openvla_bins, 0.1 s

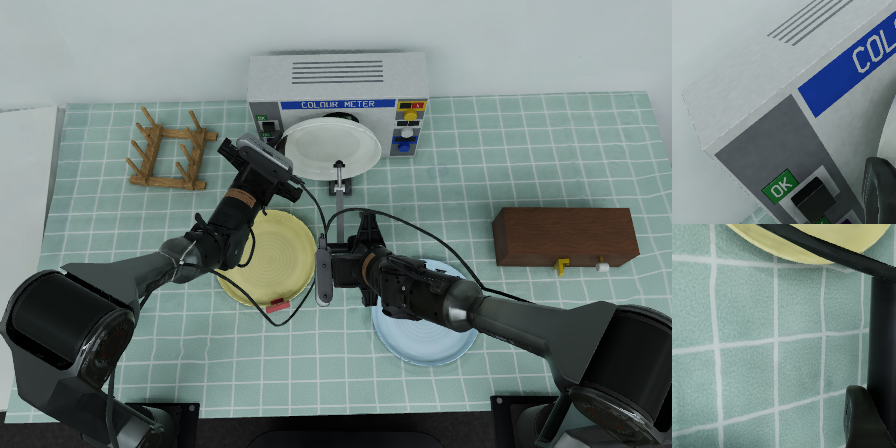R 31 40 813, -24 -18 95, -2 -98 -19, 18. L -93 -136 811, 33 -76 56, 80 54 27, 2. Camera 858, -2 -38 -92

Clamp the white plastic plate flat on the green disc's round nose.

128 128 128 128 128 128 0 130 128 129 128 128 129 0
